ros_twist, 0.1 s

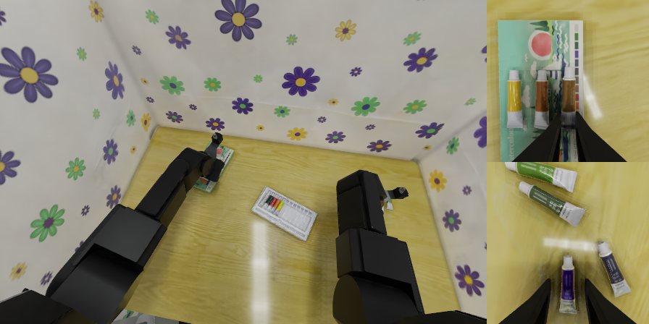R 438 -346 18, 3 -31 -95, -100 -7 0, 35. L 566 121 39, 36 -18 -92, -43 -90 1, 14. Base. Camera 214 28 678, 51 -1 -86, 0 -100 1

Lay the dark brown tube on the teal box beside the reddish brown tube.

right_twist: {linear: {x: -0.006, y: 0.005, z: -0.013}, angular: {x: 0.01, y: 0.02, z: -0.01}}
right_gripper: {position: 0.036}
left_twist: {linear: {x: -0.005, y: -0.004, z: -0.007}, angular: {x: -0.07, y: 0.05, z: 0.01}}
left_gripper: {position: 0.000}
cmd_vel: {linear: {x: 0.000, y: 0.000}, angular: {z: 0.00}}
